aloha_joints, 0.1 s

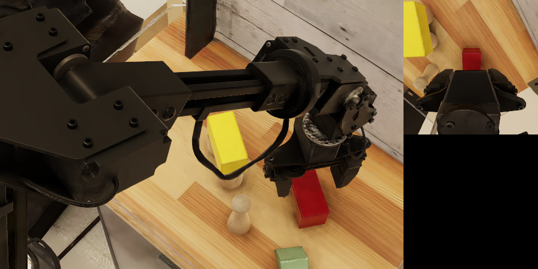R joints -12 16 20 3 53 -65, 311 -80 58, 0 0 -100, 77 -64 0, 50. Camera 15 -179 637, 40 32 -86, 63 -78 0
[-0.214, 0.277, 0.355, 0.045, 0.924, -1.140, 0.99]

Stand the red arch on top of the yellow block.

[-0.224, 0.295, 0.373, 0.061, 0.894, -1.149, 1.00]
